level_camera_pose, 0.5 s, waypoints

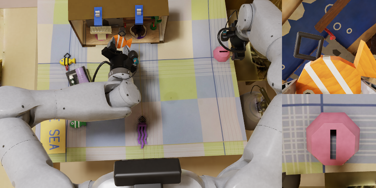R 355 1046 416, 0 100 0, -1 0 100, 81. L -82 950 394, -9 42 90, 70 68 -24, 54. Camera 1116, 0 98 22, 100 0 0
R589762354500600500499500600081 L480738349491542590570568476054

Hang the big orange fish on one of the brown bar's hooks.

R589762354500600500499500600083 L507748360494500600564577504014
